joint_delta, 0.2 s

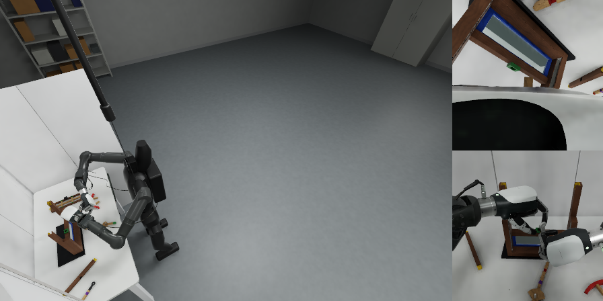R joints -77 -48 90 -8 -98 -4 -29, 443 -9 205, 75 28 -59, -55 76 -34, 11, tips -57 137 171, -52 171 165, -41 122 106, -58 127 97, -85 124 93. L joints -49 29 -22 -14 20 2 -52, 435 14 271, -3 -43 -90, 54 -77 34, 23, tips -6 130 185, -6 174 180, 5 124 115, 24 130 113, 45 130 116. Camera -29 1224 1692, -37 -59 -72, -84 53 0

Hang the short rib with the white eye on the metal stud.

R507504495496514507517489t500500500i500500500 L513503515496497504509510t500499500i500501500
